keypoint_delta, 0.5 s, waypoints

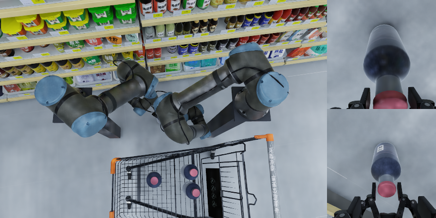R 50 1669 344, -24 95 21, -66 0 -75, 78. L 7 1769 381, 26 94 -23, 66 0 75, 55. Camera 474, 1 97 23, 100 -1 0

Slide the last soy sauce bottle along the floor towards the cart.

R500500500497500496503500503 L499502501515501518484500483
